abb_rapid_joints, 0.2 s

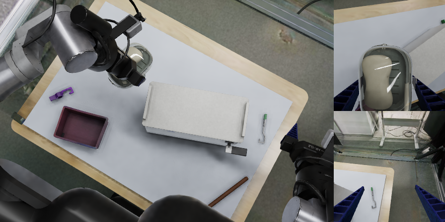R joints 1 -9 0 -119 -14 56 -95, 445 -221 227, 81 13 -58, 15 -99 0, 103. L joints -12 57 -8 -113 62 77 73, 358 275 227, 29 -26 -92, -23 -95 20, 95. Camera 149 44 1125, 17 10 -98, 50 -86 0
T_ROB_R: MoveAbsJ [0.8,-9.2,0.5,-119.4,-14.1,56.3,-95.4], vmax, fine, tool0;
T_ROB_R: g_MoveTo 103.4;
T_ROB_L: MoveAbsJ [-11.7,56.8,-8.2,-113.5,61.9,77.5,73.1], vmax, fine, tool0;
T_ROB_L: g_MoveTo 95.2;

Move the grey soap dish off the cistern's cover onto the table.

T_ROB_L: MoveAbsJ [-9.1,56.9,-6.6,-112.2,61.1,75.4,72.4], vmax, fine, tool0;
T_ROB_L: g_MoveTo 84.0;
